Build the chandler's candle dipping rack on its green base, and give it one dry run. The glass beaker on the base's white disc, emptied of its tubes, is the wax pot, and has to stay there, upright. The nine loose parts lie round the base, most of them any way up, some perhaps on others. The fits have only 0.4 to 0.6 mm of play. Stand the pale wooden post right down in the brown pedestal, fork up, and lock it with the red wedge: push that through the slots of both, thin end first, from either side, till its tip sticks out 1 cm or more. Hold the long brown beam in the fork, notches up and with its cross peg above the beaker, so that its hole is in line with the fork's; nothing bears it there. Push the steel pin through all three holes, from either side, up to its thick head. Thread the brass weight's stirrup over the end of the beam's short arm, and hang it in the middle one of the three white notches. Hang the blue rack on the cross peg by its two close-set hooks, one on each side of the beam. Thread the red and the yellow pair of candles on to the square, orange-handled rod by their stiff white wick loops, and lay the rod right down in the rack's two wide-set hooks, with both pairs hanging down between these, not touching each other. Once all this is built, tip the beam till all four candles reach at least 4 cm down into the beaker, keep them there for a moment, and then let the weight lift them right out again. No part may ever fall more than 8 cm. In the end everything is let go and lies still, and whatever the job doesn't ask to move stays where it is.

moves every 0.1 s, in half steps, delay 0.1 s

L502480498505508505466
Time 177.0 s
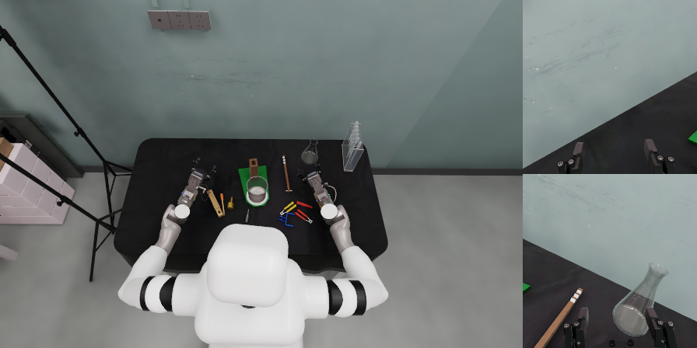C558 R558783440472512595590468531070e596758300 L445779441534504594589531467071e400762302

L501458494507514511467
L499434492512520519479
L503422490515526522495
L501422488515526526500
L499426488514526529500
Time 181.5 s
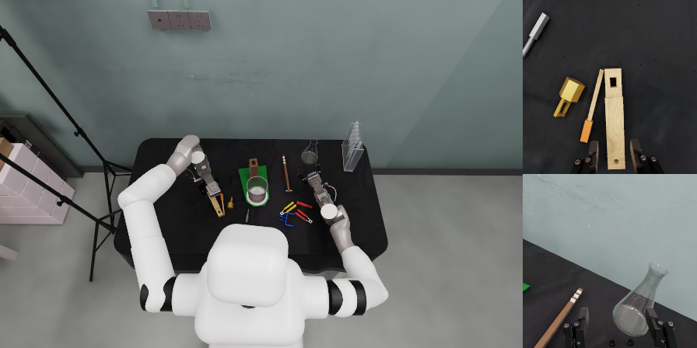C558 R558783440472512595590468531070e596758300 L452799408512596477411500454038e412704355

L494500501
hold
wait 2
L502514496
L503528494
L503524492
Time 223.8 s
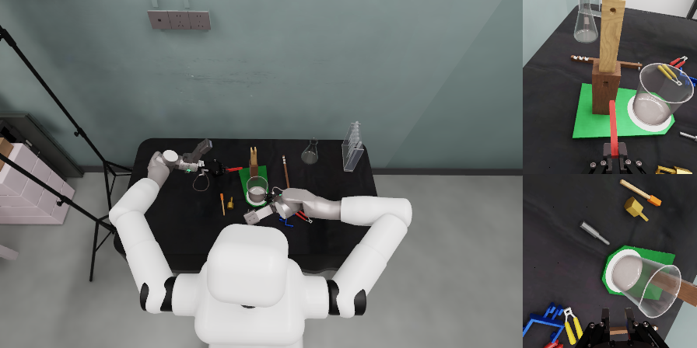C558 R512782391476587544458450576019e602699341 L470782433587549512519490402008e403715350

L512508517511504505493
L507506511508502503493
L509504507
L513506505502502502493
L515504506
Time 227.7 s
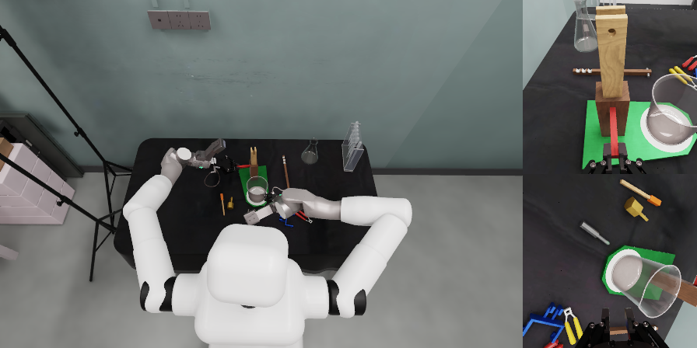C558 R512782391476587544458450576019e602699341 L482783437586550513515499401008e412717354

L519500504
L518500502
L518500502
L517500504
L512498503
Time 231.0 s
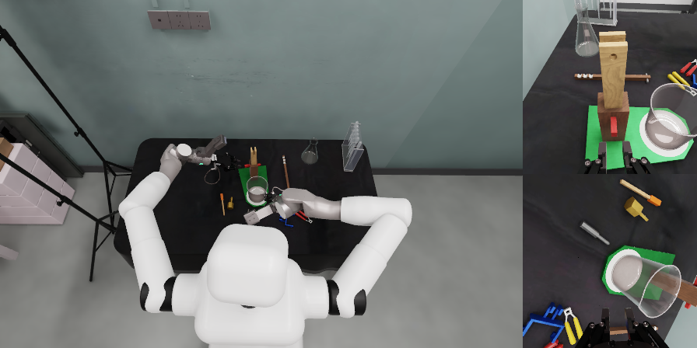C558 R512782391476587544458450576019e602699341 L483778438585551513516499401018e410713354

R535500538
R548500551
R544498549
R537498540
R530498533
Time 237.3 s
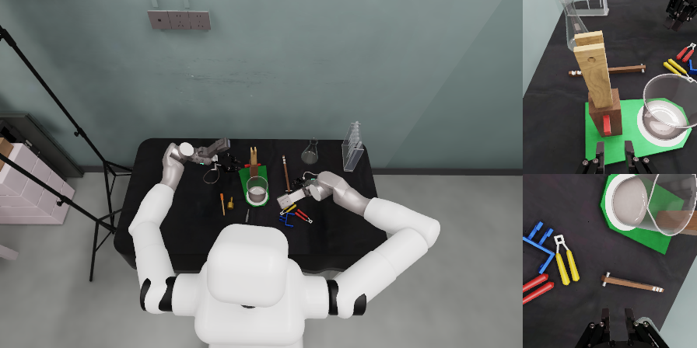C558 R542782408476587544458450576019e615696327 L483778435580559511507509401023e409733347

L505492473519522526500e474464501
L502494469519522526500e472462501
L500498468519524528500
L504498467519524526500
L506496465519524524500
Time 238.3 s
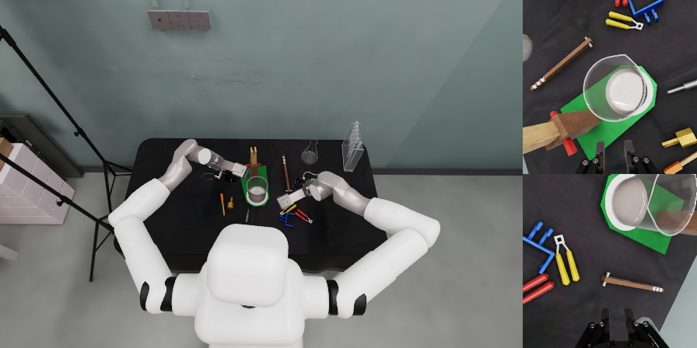C558 R542782408476587544458450576019e615696327 L485776418551585509458534416023e400719346

L507502455517528522500
L506506453517530522500
L504508453517530522500e492464501
L506510453517530520500e494460503
L503510457517528522500
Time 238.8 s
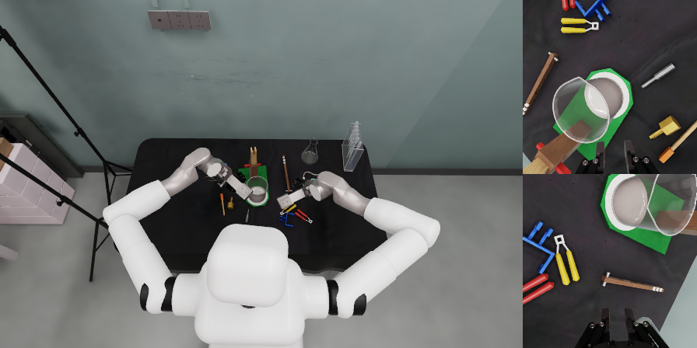C558 R542782408476587544458450576019e615696327 L486778407537592512432536436023e397714346

L503512455515528522500
L504512453513530521500
L508516451513532521500
L508518453513534521500e511462511
L508522453511534521500e516458514
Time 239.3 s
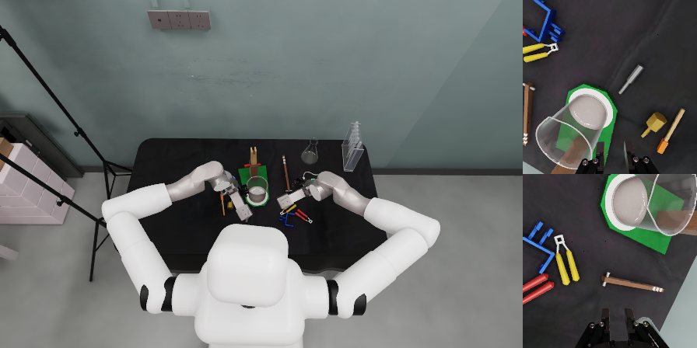C558 R542782408476587544458450576019e615696327 L487781396523596517412528461023e398709347

L503522459513532523500
L505524461513532521500
L505528459510532519500
L505532461508532519500e532468518
L504534463507532521500e539462521
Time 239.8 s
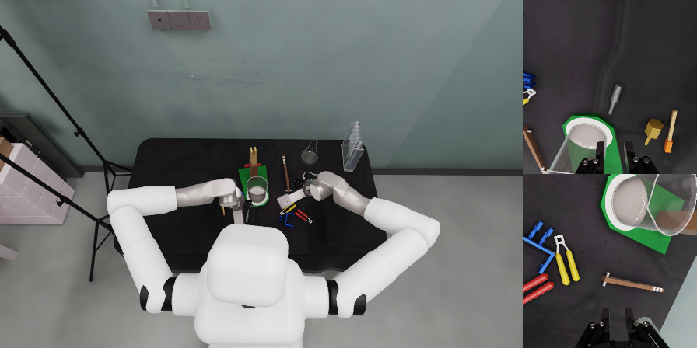C558 R542782408476587544458450576019e615696327 L489787386512597523402515490023e403703351

L500520482506520515500
L501520488503514510500
L501524490503514510500
L500526486503514510500e526482511
L501522488503512508500e525476509
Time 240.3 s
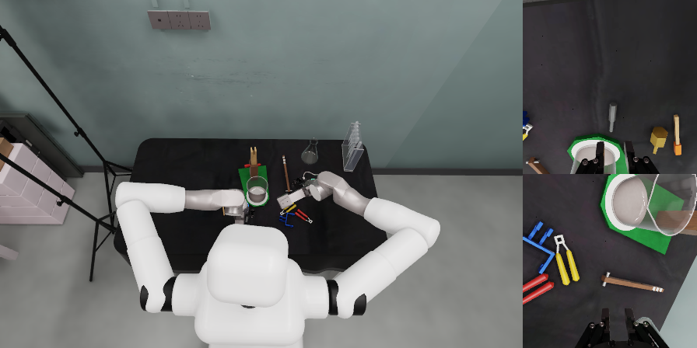C558 R542782408476587544458450576019e615696327 L490793382506597525400504507023e409699354

L497512494503508506500
L498510498
L500514500500504502500
L500516500e515490506
L498518500500504504500e517488506
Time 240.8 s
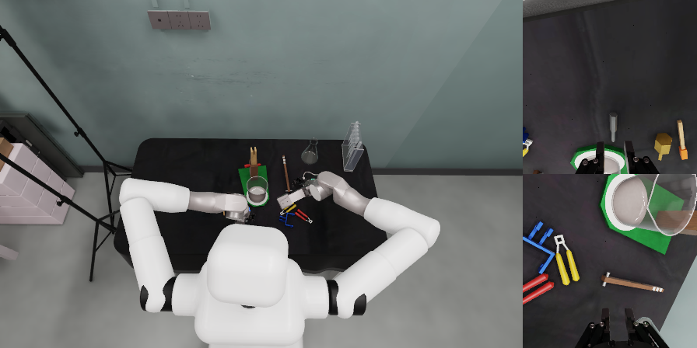C558 R542782408476587544458450576019e615696327 L490797380504597526401501513023e412697355

L497512504
L498506504
hold
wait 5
L500518502
L500532502
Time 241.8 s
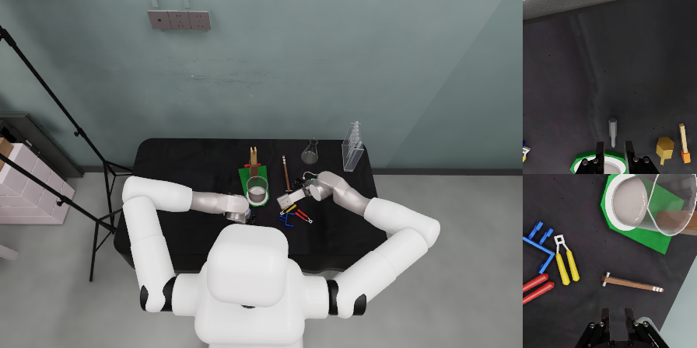C558 R542782408476587544458450576019e615696327 L490799381503596526401499514023e415696356

L498526500
L500520502
L501520506
L500522504
L500518502
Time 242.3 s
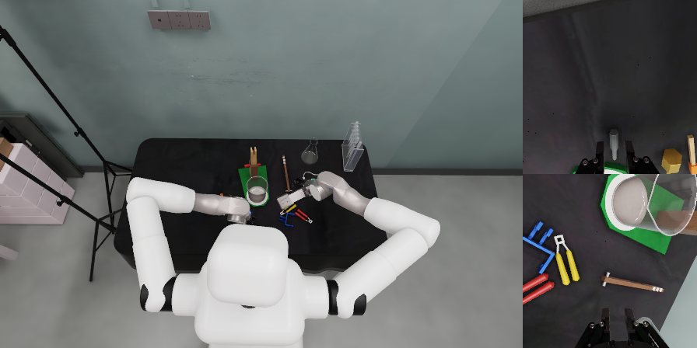C558 R542782408476587544458450576019e615696327 L490805382503596526401499515023e416699357

L500516502
L500510502
L498510502
L500512504
L500512502
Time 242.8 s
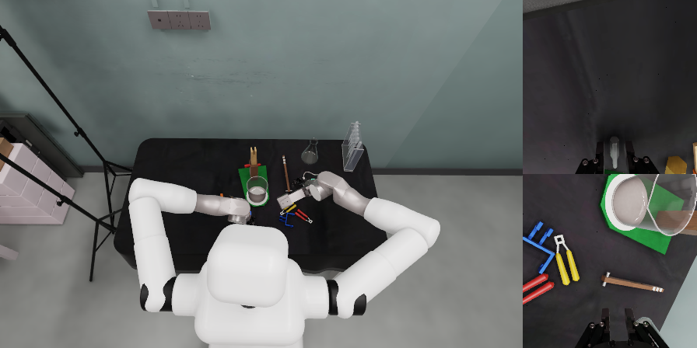C558 R542782408476587544458450576019e615696327 L490808382503596526401499515023e417701357

L500506500498500500476
L500502500498500500476
L500502500500500500487
L500500500500500500490
L500500498500500500489
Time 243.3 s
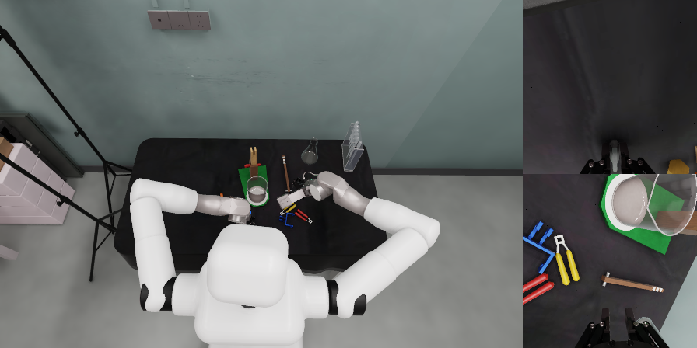C558 R542782408476587544458450576019e614696327 L490809383503597526401499515011e418702357

L500500498500500500489
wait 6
R498504504501492494505
R499506508503486490505
R495508513504478483500
R496508519506472479500
R493508523507468477500
R495510525507470477500
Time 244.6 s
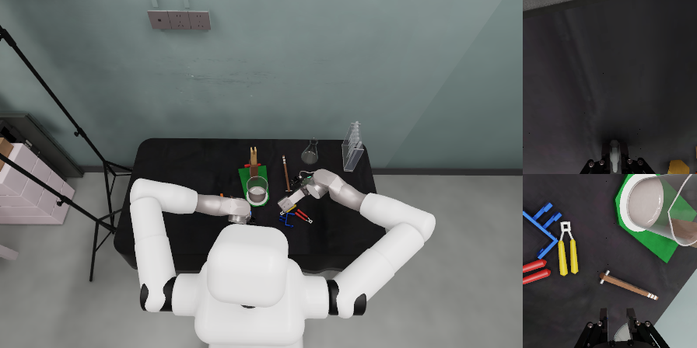C558 R542784411479588543439454564023e611695332 L490809383503597526401499515011e418702357

R493512525507470477500
R493512527507470477500
R493512527505470477500
R493512527505472477500
R493514529507470477500
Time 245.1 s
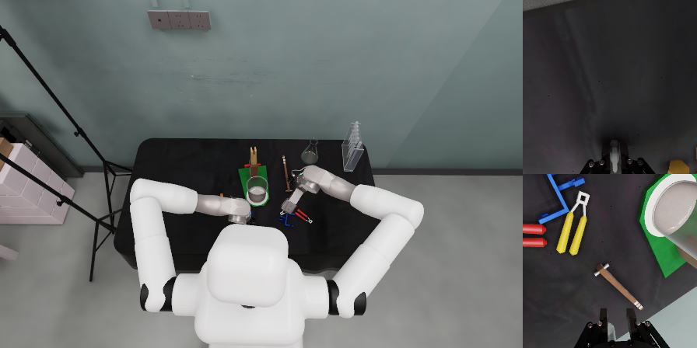C558 R541787418486589544415467541023e604692339 L490809383503597526401499515011e418702357

R491518529507468477500
R494520531507470477500
R491522529507470477500
R491528527505470477500e469514524
R493532525505470477500e468520522
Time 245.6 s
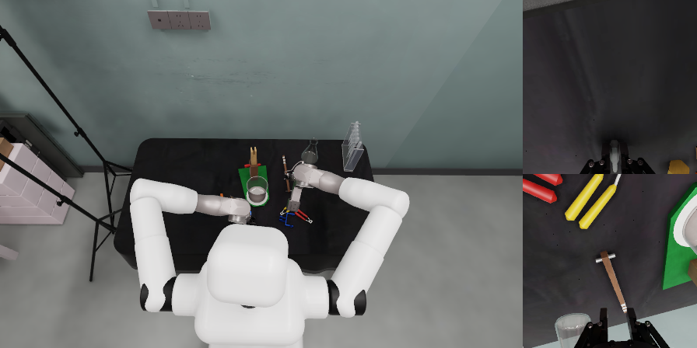C558 R541791426493588547402485513023e595691346 L490809383503597526401499515011e418702357

R492532519504476483500
R492530513503482488500
R495526509501488492500
R497520506501490494500
R497518504502494496500
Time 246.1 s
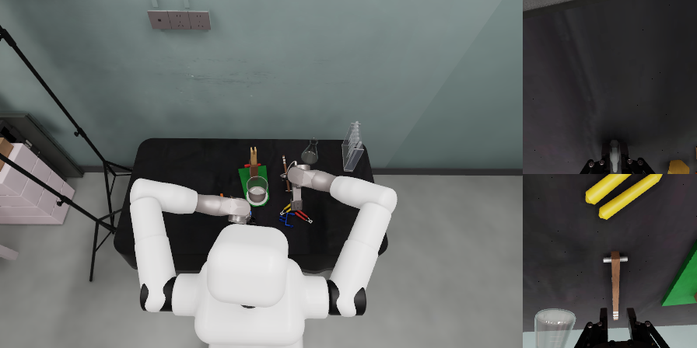C558 R540797431495587549400497495023e589695349 L490809383503597526401499515011e418702357

R496518502500496498500
R496518502e498522502
R498516502500498498500e498522502
R496516500500498498500
R498510500
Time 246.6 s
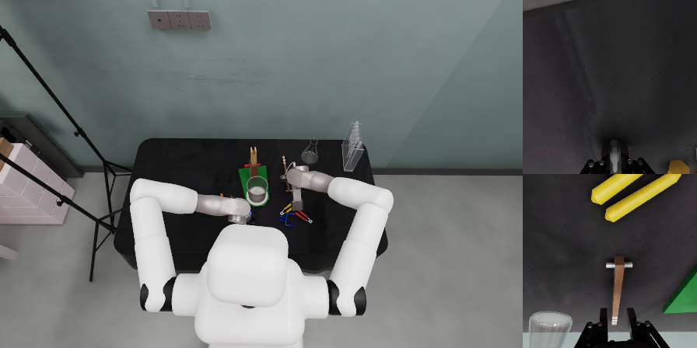C558 R540801432496587550400500492023e588698350 L490809383503597526401499515011e418702357

R496506498
R496504498
R496504497
R498502496
R498502498
R498502498
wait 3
R497514508
R496524515
R497520510
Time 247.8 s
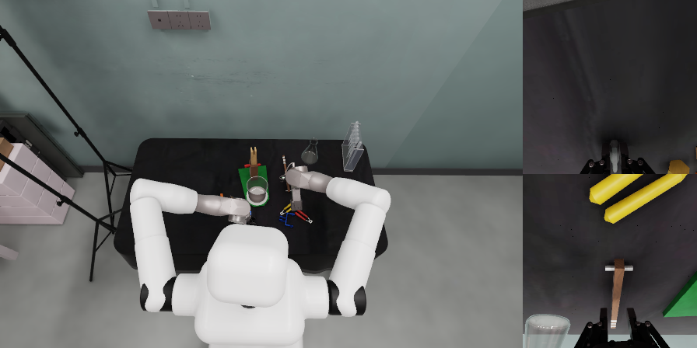C558 R539803434496586550400500492023e586699351 L490809383503597526401499515011e418702357

R499518508
R499518510
R499520508
R501516506
R501514506
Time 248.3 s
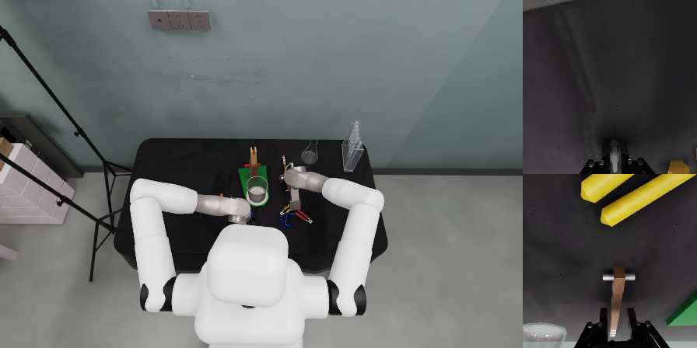C558 R538808436496587550400500492023e583703352 L490809383503597526401499515011e418702357

R501510506
R500510504
R501512506
R500510504
R500504502500500498477
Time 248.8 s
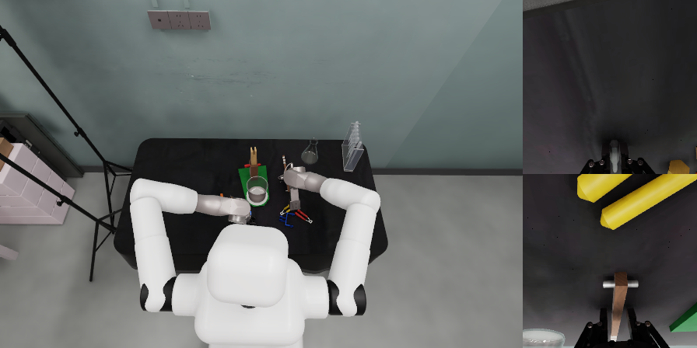C558 R538810437496587550400500492023e581705353 L490809383503597526401499515011e418702357

R500500500500500498477
R500500500500500500489
R502500500500500500492e504508498
R502500500500500500492
R500502500498502500492
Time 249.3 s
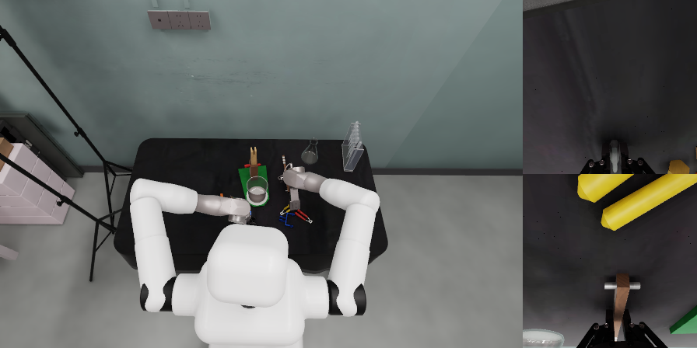C558 R538811438496587550400501491010e581706353 L490809383503597526401499515011e418702357

hold
hold
hold
hold
R500486500 L498488500
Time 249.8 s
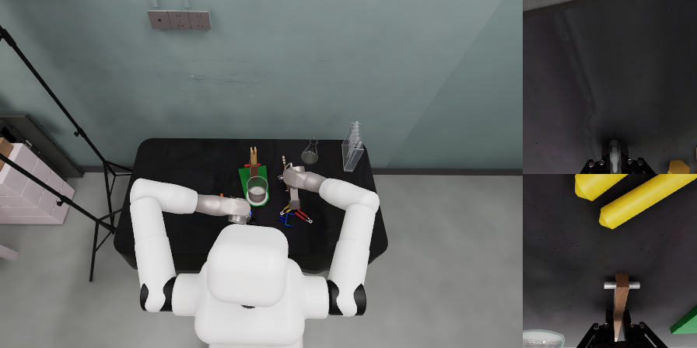C558 R538811438497587549400501492010e581705353 L490809383503597526401499515011e417701357

R500472498 L496474500
R492438501500500504492 L472458503503504506490
R484410504501498506492 L453450508505508509490
R477406507501498508492 L441458511510510513490
R474416505501500508492 L437468514512512515490
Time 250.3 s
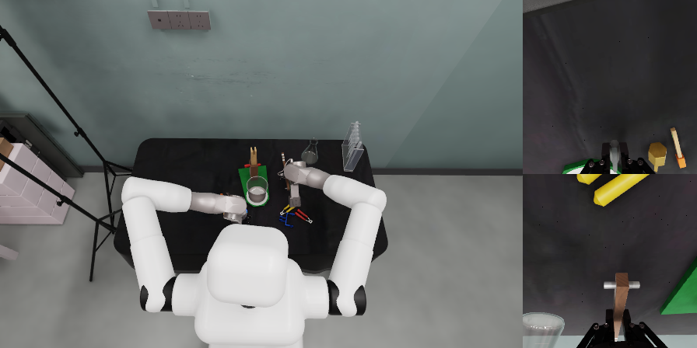C558 R536800436494588547400498491010e584700352 L484802383499596528402494519011e413696355

R474422503499500508492 L437472510510514517490
R484448504 L461482507505508511490
R483448506502498504492 L465482510507508509490
R476440499499498506492 L454474516510514515490
R468422502499498508492 L442468519510514519490
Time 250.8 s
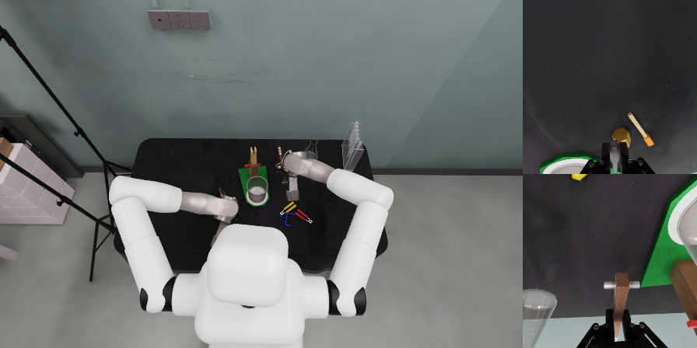C558 R531786435489588545401493490010e586693351 L471796385491593536406480528011e408689352

R482446504 L465478512507508509490
R480450502502500504492 L471480514507508509490
R471442497499500506492 L466476518510512513490
R462424501499498508492e502482496 L460470523512514515490
R474444503e502490498 L472480516509508509490
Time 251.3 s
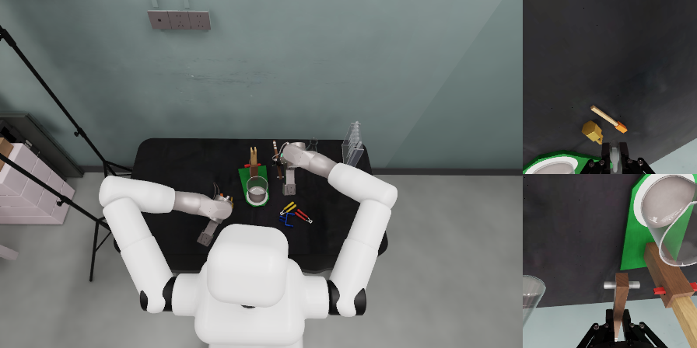C558 R524772434484589543401487490010e586687350 L461790389485588544413467536011e405684349

R472448501501500508492 L476478517509510509490
R467442496499500508492 L471470524512514515490
R459428497499498508492 L467466528514514516490e478498485
R474452501 L480478519509508509490e478508489
R472454501501500506492 L488482516507508505490
